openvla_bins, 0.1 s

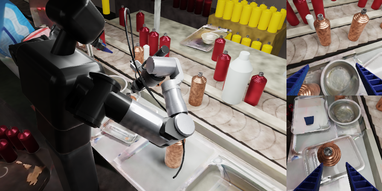R -35 -26 1142, -45 26 85, 75 -41 52, 49. L -206 -277 1372, 69 26 68, 48 54 -69, 103. Camera 873, 1 -79 -62

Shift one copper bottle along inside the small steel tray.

123 128 131 128 127 126 117 128 128 128 128 128 128 255
